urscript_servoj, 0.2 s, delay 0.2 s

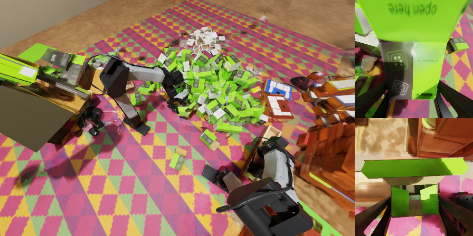R joints -19 69 38 -54 26 76, 150 -442 74, -8 -44 -89, -99 11 3, 80. L joints -22 93 59 -51 46 65, 225 91 114, -20 -69 -69, -98 8 21, 68. Camera -87 -83 711, 37 24 -90, 54 -84 0
servoj([-0.3382, 1.2107, 0.6662, -0.9486, 0.4571, 1.3222]) # right
rq_move(47) # right
servoj([-0.3808, 1.6230, 1.0382, -0.8855, 0.7990, 1.1414]) # left
rq_move(77) # left

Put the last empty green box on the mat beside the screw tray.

servoj([-0.0922, 1.0433, 0.8739, -1.2105, 0.3710, 1.2909]) # right
rq_move(1) # right
servoj([-0.3505, 1.5854, 1.0131, -0.8715, 0.9730, 1.2265]) # left
rq_move(84) # left
